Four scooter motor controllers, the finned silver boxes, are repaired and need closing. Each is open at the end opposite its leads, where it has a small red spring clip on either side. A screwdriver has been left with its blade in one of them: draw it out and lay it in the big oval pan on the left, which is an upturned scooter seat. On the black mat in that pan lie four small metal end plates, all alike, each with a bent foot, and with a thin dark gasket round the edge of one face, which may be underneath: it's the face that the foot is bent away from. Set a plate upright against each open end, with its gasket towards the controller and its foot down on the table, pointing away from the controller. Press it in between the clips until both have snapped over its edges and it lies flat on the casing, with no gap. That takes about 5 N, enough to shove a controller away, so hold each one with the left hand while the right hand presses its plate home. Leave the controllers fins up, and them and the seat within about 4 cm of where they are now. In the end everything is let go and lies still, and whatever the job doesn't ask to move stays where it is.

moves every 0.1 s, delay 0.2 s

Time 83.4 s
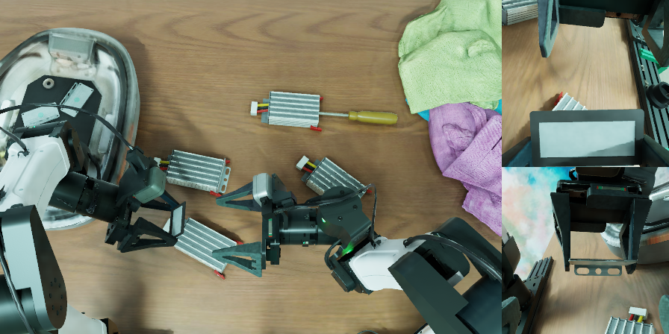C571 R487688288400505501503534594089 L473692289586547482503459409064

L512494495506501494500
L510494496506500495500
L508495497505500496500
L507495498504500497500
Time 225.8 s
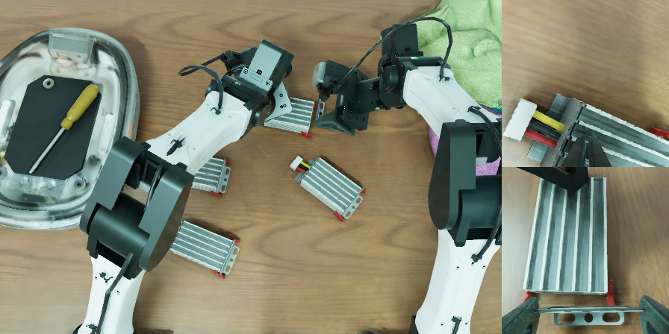C571 R534718353432572515518497598064 L512716356519586547592467523003

R493508487495499501490 L506507496498502499500
R493507489496499501490 L506507496498502499500
R493507490496499501490 L506507496498502499500
R494507492496499501490 L505507496498502499500
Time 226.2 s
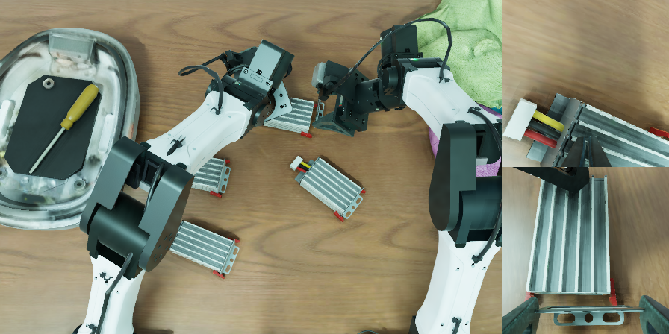C571 R534718353432572515519498598064 L512716356519586547592467523003

R495507493497499500490 L506507496498502499500
R495507494 L506507496498502499500
R495506494 L506507496498502499500
R495506494497498500490 L506507497498502499500
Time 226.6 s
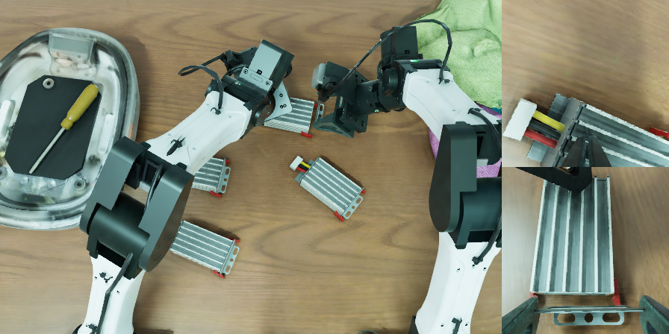C571 R534718352432571515520498598064 L512716356519586547592467523003

R495506494497499501490 L506507496498502499500
R495506495 L506507496498502499500
R495506495497499501490 L506507496498502499500
R496506495 L506507497498502499500
R496506495 L506507496498502499500
R496506495 L506507496498502499500
R495506495 L506507496498502499500
R496506495 L506507497498502499500
R496506495 L506507497498502498500
R497503497499499500490 L506506497498502499500
R499500498 L506507496498502499500
R502499498 L506506497498502498500
R505498498500500500490 L506507496498502499500
R507498499 L506507496498502499500
R510498499 L506507496498502499500
R512498498 L506507496498502499500
